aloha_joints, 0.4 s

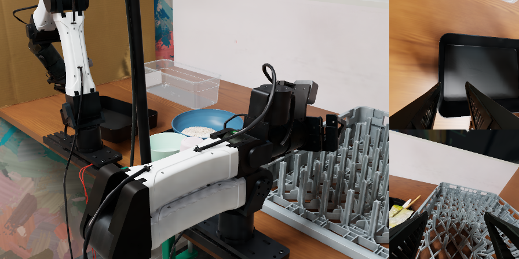R joints -1 0 1 -6 -4 -12, 242 -250 190, 100 2 -9, 3 -98 20, 94. L joints 78 98 59 -47 30 66, 137 531 82, 50 -3 -87, 16 -98 12, 41. Camera -522 -701 546, 63 67 -40, 73 -68 -1
[1.370, 1.719, 1.029, -0.813, 0.532, 1.154, 0.44, -0.024, 0.008, 0.012, -0.101, -0.063, -0.207, 1.00]

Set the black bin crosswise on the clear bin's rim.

[1.424, 1.820, 1.122, -0.859, 0.584, 1.242, 0.42, -0.024, 0.008, 0.012, -0.101, -0.063, -0.207, 1.00]
